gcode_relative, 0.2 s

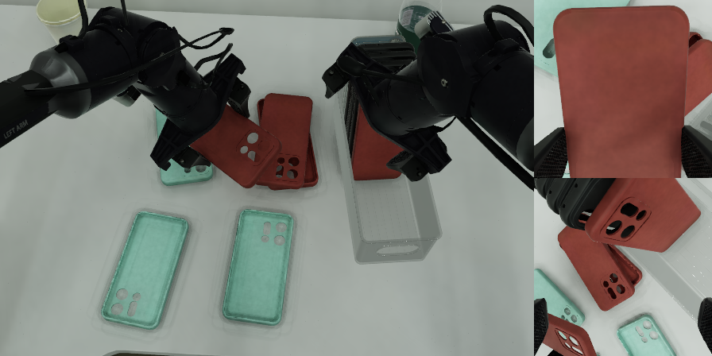R 396 -112 179, 38 21 -90, -58 -70 -41, 99. L 419 63 106, 24 -27 -93, 75 -56 35, 72. Camera 20 -28 691, 50 4 -86, 8 -100 0

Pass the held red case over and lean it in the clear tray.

T1 G91 G1 X-8.1 Y11.7 Z3.1 A5.9 B4.9 C-9.2 S99.8
T2 G91 G1 X-14.7 Y-10.9 Z10.0 A-5.9 B2.9 C10.3 S61.5
